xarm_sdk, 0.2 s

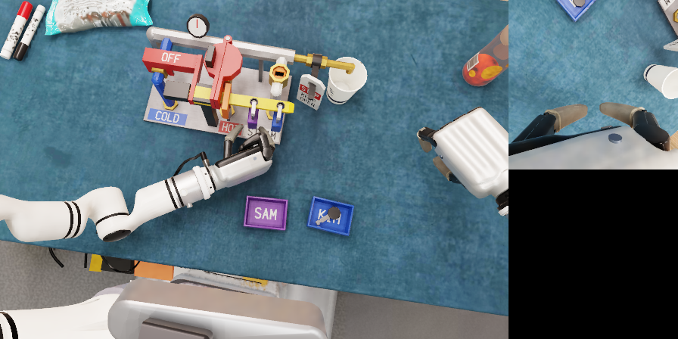R 322 -304 190, 15 14 -98, 72 67 20, 13, tips -4 78 123, -2 117 129, -9 86 77, -27 85 72, -46 91 69. L 366 -3 57, 96 6 -27, 5 -100 -5, 30, tips -2 69 134, 0 123 142, 10 86 85, 28 87 81, 46 93 78. Camera 127 -52 755, 22 4 -97, 15 -99 -1
right.set_servo_cartesian([321.7, -304.3, 190.1, 168.4, 0.0, 133.1])
right.set_gripper_position(119)
right.move_thumb(-3.8, 78.1, 123.1)
right.move_index(-1.8, 116.7, 129.3)
right.move_middle(-8.9, 86.1, 77.0)
right.move_ring(-26.8, 85.4, 72.1)
right.move_little(-45.8, 90.5, 68.9)
left.set_servo_cartesian([366.4, -3.1, 56.8, -169.6, -74.0, -7.0])
left.set_gripper_position(268)
left.move_thumb(-1.9, 69.4, 134.3)
left.move_index(-0.2, 123.2, 141.7)
left.move_middle(9.8, 86.1, 85.2)
left.move_ring(27.7, 87.0, 80.6)
left.move_little(46.3, 93.1, 77.9)

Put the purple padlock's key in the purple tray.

right.set_servo_cartesian([321.7, -304.3, 190.1, 168.3, 0.0, 133.1])
right.set_gripper_position(172)
right.move_thumb(-3.8, 78.5, 123.0)
right.move_index(-1.8, 116.3, 129.1)
left.set_servo_cartesian([373.5, -4.9, 56.0, -170.7, -74.2, -5.8])
left.set_gripper_position(238)
left.move_index(-0.2, 123.2, 141.8)
